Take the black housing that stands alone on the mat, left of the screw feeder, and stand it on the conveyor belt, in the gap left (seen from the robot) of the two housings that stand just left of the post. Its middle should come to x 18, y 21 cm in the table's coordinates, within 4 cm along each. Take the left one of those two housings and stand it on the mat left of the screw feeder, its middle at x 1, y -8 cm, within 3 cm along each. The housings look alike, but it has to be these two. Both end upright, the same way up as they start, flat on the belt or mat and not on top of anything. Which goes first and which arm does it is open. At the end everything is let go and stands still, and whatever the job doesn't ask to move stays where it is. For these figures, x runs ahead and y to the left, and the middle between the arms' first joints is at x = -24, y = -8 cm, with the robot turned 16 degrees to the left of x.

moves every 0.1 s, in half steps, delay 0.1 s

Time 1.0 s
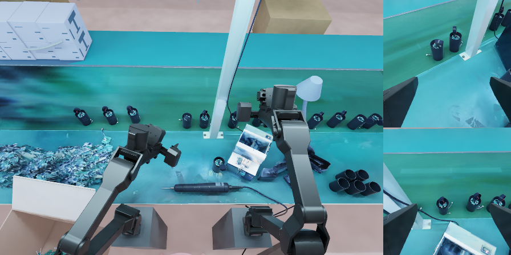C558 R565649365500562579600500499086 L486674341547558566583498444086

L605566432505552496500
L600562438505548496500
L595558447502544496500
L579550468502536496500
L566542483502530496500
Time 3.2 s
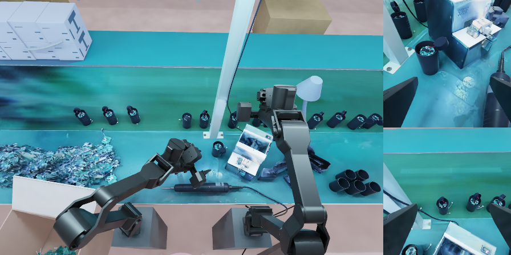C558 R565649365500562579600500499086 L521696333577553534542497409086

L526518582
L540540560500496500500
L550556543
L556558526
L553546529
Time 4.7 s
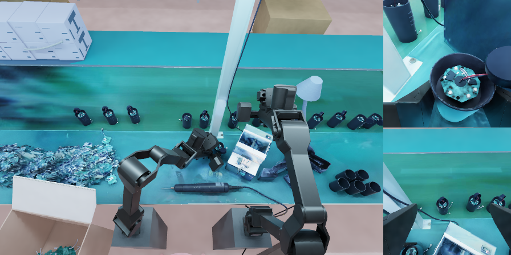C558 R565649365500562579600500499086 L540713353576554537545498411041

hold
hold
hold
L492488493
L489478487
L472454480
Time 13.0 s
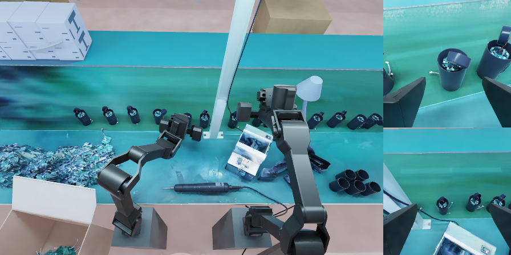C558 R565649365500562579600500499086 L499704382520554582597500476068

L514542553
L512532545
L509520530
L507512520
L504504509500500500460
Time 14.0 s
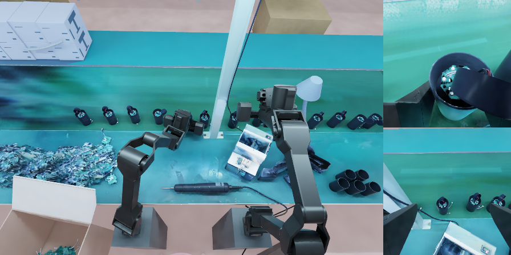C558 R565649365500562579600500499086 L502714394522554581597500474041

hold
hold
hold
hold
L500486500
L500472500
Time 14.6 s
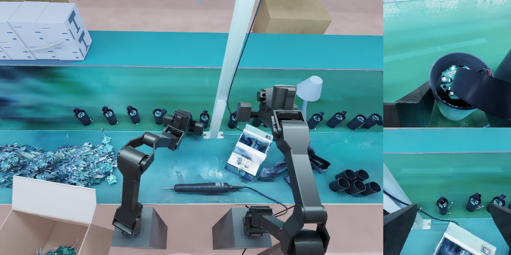C558 R565649365500562579600500499086 L502714394522554581596500474041

L507446490501502498490
L510426481501506498490
L526434448500520500490
L541450420502532501490
L551478393502540501490
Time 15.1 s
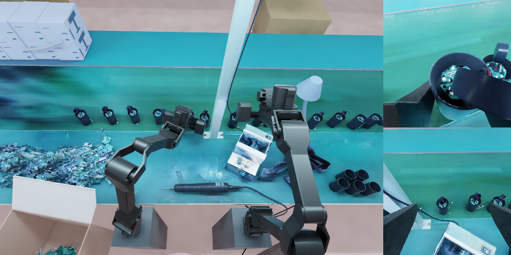C558 R565649365500562579600500499086 L505701387529554579594500466041

L558492381501542498490
L559500375500544500490
L558498377500544500490
L557498378500544500490
L555500377500542500490
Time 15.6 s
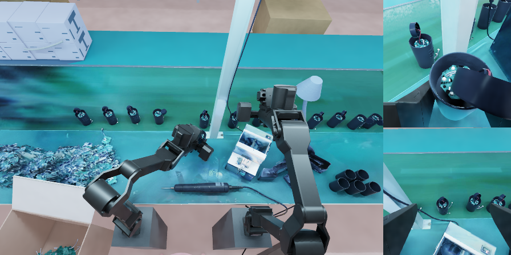C558 R565649365500562579600500499086 L519698357556554563575499434041

L548518394500528500490
L540530413501514498490
L522544446
L513550473
L502542492
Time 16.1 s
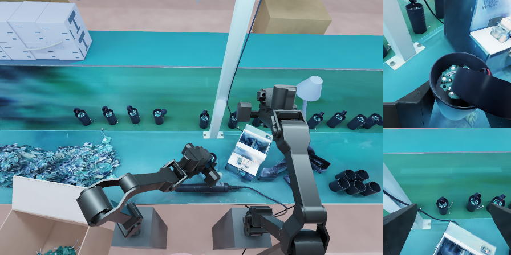C558 R565649365500562579600500499086 L529705336567554552562499421041

L501530498
L499514502
L499504502
hold
hold
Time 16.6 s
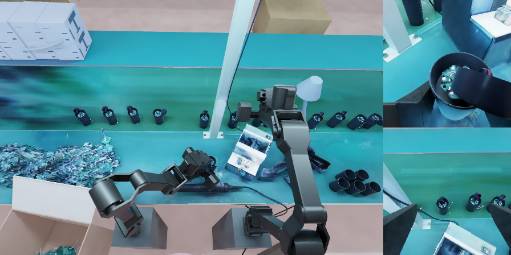C558 R565649365500562579600500499086 L529710335567554552562499421041

hold
L500504500
L500508500
L500508500
L500506500
L500506500
L502508501
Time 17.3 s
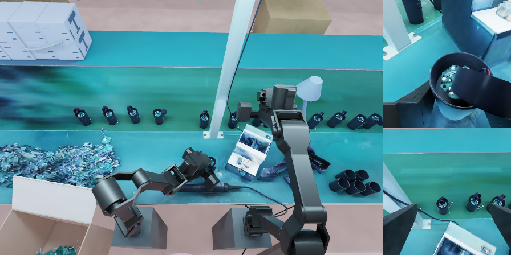C558 R565649365500562579600500499086 L529712335567554552562499421041

L500510500
L500506500
L500506500
L500508500
L500500500
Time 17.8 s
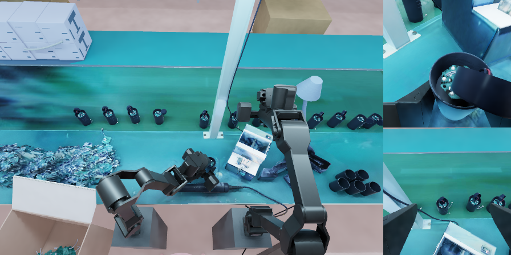C558 R565649365500562579600500499086 L529713335567553552562499421041

L500500500
hold
hold
hold
L500500500500500500540
L500500500500500500540
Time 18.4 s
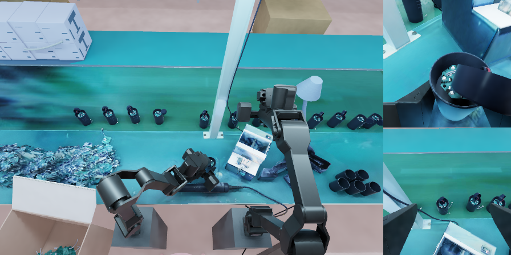C558 R565649365500562579600500499086 L529713335567553552562499421041

L499500502500500500540
L500500500500500500523
L493492492
L483486486
L465470472
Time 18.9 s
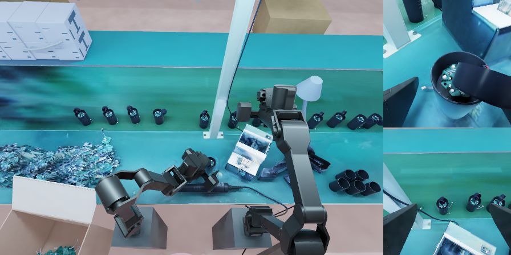C558 R565649365500562579600500499086 L528713334567553552562499421085

L450454462
L446436457
L448424458
L458428468
L469436477
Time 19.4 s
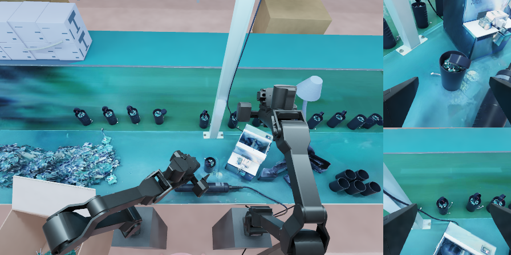C558 R565649365500562579600500499086 L516698325567553552562499421085

L481454485
L489470492
L496488495
L498494499
hold
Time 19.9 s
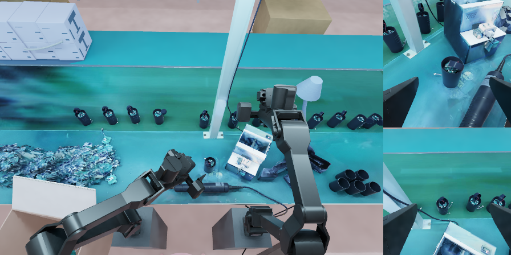C558 R565649365500562579600500499086 L513690323567553552562499422085

hold
hold
hold
hold
hold
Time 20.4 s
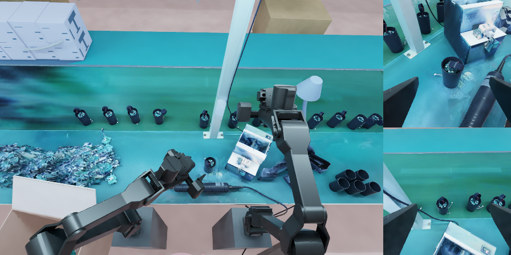C558 R565649365500562579600500499086 L513690323567553552562499422085

hold
hold
hold
hold
hold
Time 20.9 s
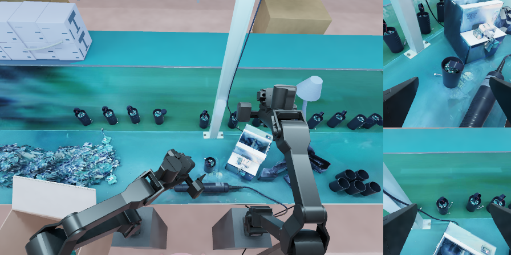C558 R565649365500562579600500499086 L512690323567553552562499422085

hold
hold
hold
hold
hold
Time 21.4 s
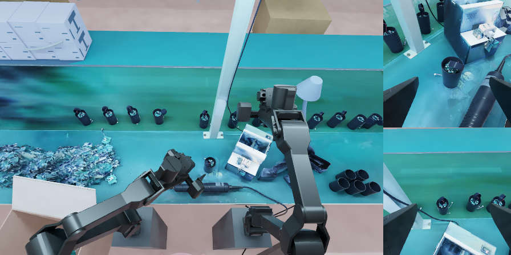C558 R565649365500562579600500499086 L512690323567553552562499422085

done
